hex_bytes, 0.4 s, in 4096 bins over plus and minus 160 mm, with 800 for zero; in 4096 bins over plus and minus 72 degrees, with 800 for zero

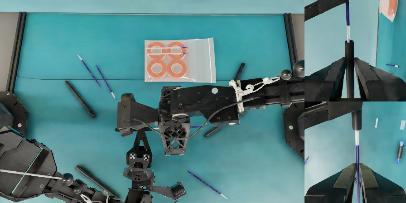R 45 688 148, -2 100 1, -4 -1 100, 2. L -25 698 137, 12 -1 99, -4 100 1, 9. Camera 801, 0 95 30, 100 0 0

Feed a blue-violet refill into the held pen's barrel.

874807808800807800FFF800800800800800800FFF
